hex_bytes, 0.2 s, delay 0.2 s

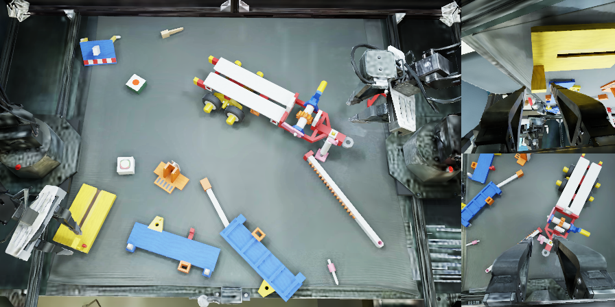R 231 723 361, -60 80 2, 1 -1 100, 27. L -330 923 149, 45 86 -25, 34 10 94, 35. Camera 993, 0 93 35, 100 0 0

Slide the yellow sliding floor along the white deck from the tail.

8008008008008008008F5805800800800800800693
